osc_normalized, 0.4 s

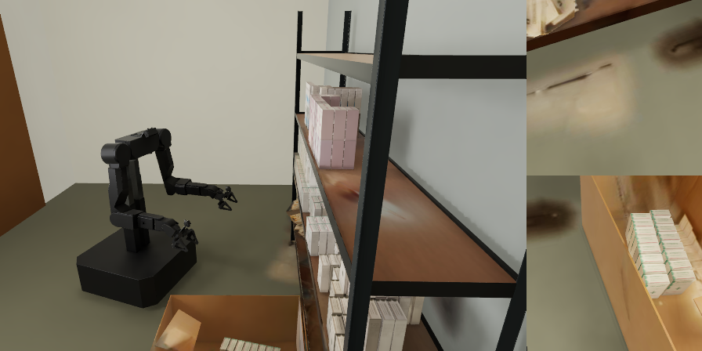R 602 -267 -140, 83 -8 -55, -2 -99 12, 99. L 599 277 -138, 83 11 -55, 4 -99 -13, 99. Base. Camera 1518 -1655 854, -32 88 -34, 94 34 0

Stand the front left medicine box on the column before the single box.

[0.000, 0.000, 0.000, 0.000, 0.000, 0.000, -0.98, 0.000, 0.000, 0.000, 0.000, 0.000, 0.000, -0.99, 0.119, -0.025, 0.034]
